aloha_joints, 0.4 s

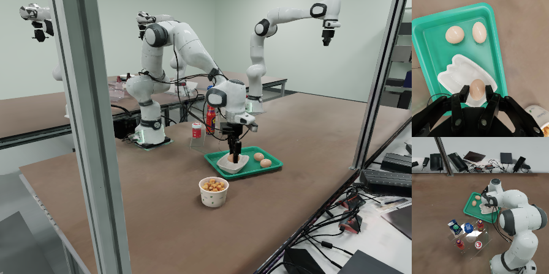R joints -8 21 15 -124 -11 145 -40, 562 77 64, 2 0 -100, 83 -56 2, 42. Camera 1285 -834 614, -66 66 -36, 71 71 1
[-0.133, 0.371, 0.264, -2.166, -0.184, 2.529, -0.701, 0.66]

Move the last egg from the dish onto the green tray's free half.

[0.018, 0.321, 0.290, -2.137, -0.147, 2.435, -0.272, 0.04]
